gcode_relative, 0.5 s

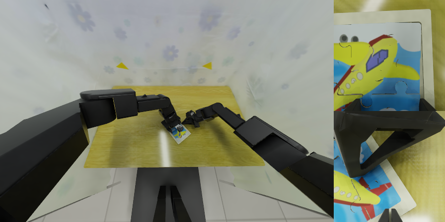R 453 -92 16, -10 77 -63, 99 14 1, 2. L 407 -31 19, -35 -31 -88, -59 80 -5, 46. Base. Camera 218 25 596, 49 -1 -87, 0 -100 1

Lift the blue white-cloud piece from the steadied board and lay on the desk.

T1 G91 G1 X-0.1 Y-0.5 Z0.4 A0.0 B0.0 C0.0 S2.8
T2 G91 G1 X-5.2 Y-6.7 Z9.9 A-0.6 B-0.3 C0.2 S44.6
